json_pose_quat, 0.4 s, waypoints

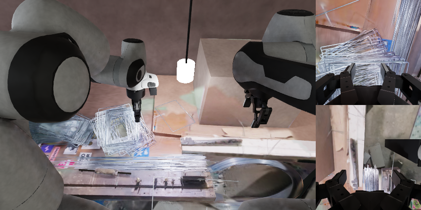R 335 -257 313, 3 -2 -100, -100 1 -3, 85. L 467 149 176, -9 5 -99, -98 -18 8, 48. Camera -122 22 792, 73 4 -69, 3 -100 -3
{"right": {"position": [0.335, -0.257, 0.313], "rotation": [0.005, -0.703, 0.711, -0.016], "gripper": 0.085}, "left": {"position": [0.467, 0.149, 0.176], "rotation": [0.011, 0.766, -0.641, -0.053], "gripper": 0.048}}

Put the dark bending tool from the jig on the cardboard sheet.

{"left": {"position": [0.326, 0.231, 0.180], "rotation": [0.051, 0.703, -0.707, -0.054]}}
